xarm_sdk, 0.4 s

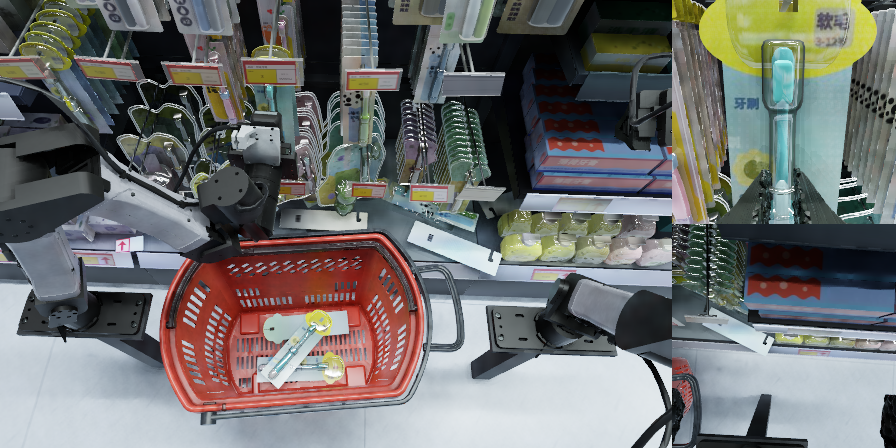R 188 -441 736, 48 0 -88, 2 -100 2, 94. L 270 83 629, 100 -5 6, -5 -100 0, 14. Camera -206 -25 1222, 45 0 -90, 3 -100 2
right.set_servo_cartesian([188.4, -440.9, 736.2, 179.0, -28.8, 1.8])
right.set_gripper_position(850)
left.set_servo_cartesian([270.4, 82.9, 628.7, -3.7, -86.4, -179.2])
left.set_gripper_position(124)

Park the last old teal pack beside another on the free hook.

right.set_servo_cartesian([188.2, -440.8, 736.2, 179.0, -28.8, 1.8])
left.set_servo_cartesian([282.1, 81.0, 627.4, -6.8, -84.0, -174.9])
left.set_gripper_position(288)
